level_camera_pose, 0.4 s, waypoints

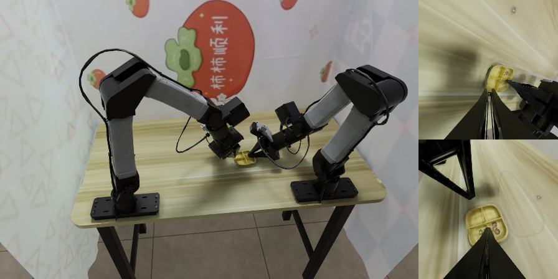R 149 697 715, -80 60 2, 7 6 100, 0. L 78 671 689, 33 91 26, 77 -42 48, 8. Camera 724, 0 66 75, 100 0 0
R537674429420560502507506600000 L519668422533591526577458548008

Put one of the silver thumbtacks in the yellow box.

R538676429422563504509506599000 L526666422540584537573446542000
